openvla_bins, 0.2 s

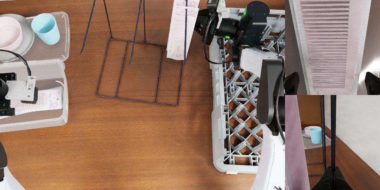R 121 -220 859, -95 -28 11, 30 -90 32, 4. L -382 19 892, 0 33 94, 8 94 -33, 76. Camera 892, 0 -37 -93

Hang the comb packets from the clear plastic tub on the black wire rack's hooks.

128 128 128 128 128 128 0 128 128 128 128 128 128 205
